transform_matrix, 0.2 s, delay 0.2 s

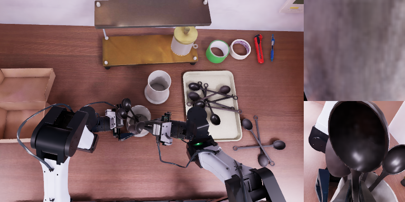R 284 -7 151, 17 97 -17, 92 -9 37, 10. L 313 16 51, 8 -100 -5, -100 -8 0, 84. Camera 150 2 864, 29 -5 -96, -1 -100 5
right matrix: -0.344 0.924 0.166 0.284 0.220 -0.093 0.971 -0.007 0.913 0.370 -0.172 0.151; gripper: 0.010
left matrix: 0.002 -0.997 0.081 0.313 -0.045 -0.081 -0.996 0.016 0.999 -0.002 -0.045 0.051; gripper: 0.084

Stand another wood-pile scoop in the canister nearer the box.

right matrix: -0.326 0.933 0.151 0.281 0.218 -0.081 0.973 -0.006 0.920 0.350 -0.177 0.149; gripper: 0.000
left matrix: 0.002 -0.997 0.082 0.314 -0.045 -0.082 -0.996 0.017 0.999 -0.002 -0.045 0.051; gripper: 0.070
